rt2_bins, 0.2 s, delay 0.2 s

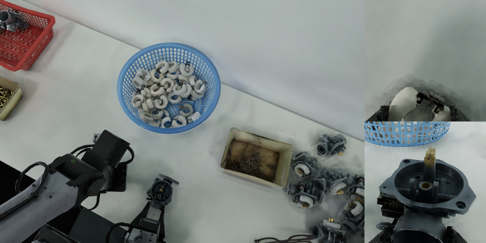R 192 94 36, 96 19 -21, 20 -98 1, 37. L 217 234 22, 19 10 -98, 41 -91 -1, 40. Camera 160 -5 770, 34 18 -92, 44 -90 -1

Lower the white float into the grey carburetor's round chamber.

0 128 128 128 128 128 128 164 130 124 146 129 132 112 158
